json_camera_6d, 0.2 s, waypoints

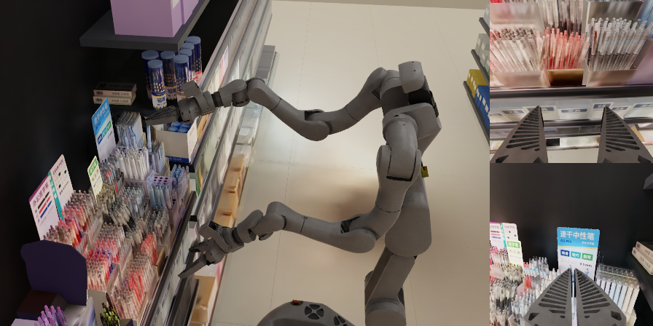R -340 -150 1923, -95 31 -4, -22 -56 80, 5. L -204 351 1897, -75 46 48, 19 -55 81, 119. Base. Camera 1385, 0 -83 -56
{"right": {"position": [-0.340, -0.150, 1.923], "rotation": [-0.225, -0.764, -0.604, -0.220, -0.564, 0.796], "gripper": 0.005}, "left": {"position": [-0.204, 0.351, 1.897], "rotation": [-0.639, -0.699, -0.322, 0.191, -0.549, 0.814], "gripper": 0.119}, "base": [0.000, 0.000, 0.000]}

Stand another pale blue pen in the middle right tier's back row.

{"right": {"position": [-0.339, -0.121, 1.944], "rotation": [-0.203, -0.770, -0.605, -0.213, -0.568, 0.795], "gripper": 0.000}, "left": {"position": [-0.204, 0.351, 1.897], "rotation": [-0.639, -0.699, -0.321, 0.191, -0.549, 0.814], "gripper": 0.119}, "base": [0.000, 0.000, 0.000]}
